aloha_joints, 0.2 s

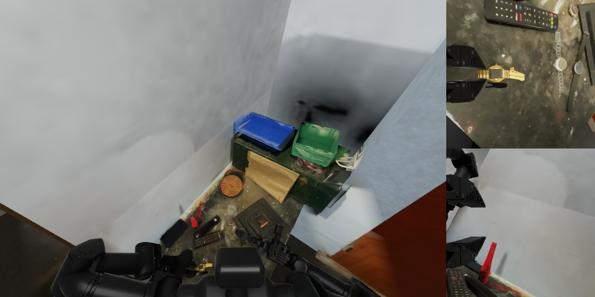R joints 30 -65 15 -136 -105 3 31, 300 -42 208, 38 91 18, 42 0 -91, 54. L joints 10 120 -36 -153 54 13 -1, 170 189 33, 11 -46 -88, -96 -27 2, 18. Camera -61 54 1200, 70 -2 -71, -2 -100 1
[0.169, 2.093, -0.632, -2.672, 0.946, 0.233, -0.023, 0.17, 0.516, -1.140, 0.259, -2.369, -1.828, 0.049, 0.537, 0.50]

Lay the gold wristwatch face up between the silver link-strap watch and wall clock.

[0.090, 2.118, -0.749, -2.594, 1.036, 0.011, -0.169, 0.00, 0.516, -1.140, 0.259, -2.369, -1.828, 0.049, 0.537, 0.50]
